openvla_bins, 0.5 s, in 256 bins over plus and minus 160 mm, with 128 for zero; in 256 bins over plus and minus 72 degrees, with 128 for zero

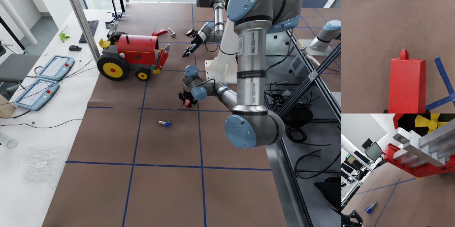R 112 -440 1326, -62 77 -10, -37 -18 91, 51. L 119 -65 1208, 1 55 84, 89 37 -25, 49. Camera 1009, 0 -56 -83

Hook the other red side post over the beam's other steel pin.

117 123 75 133 103 102 148 111 24 114 152 117 101 26
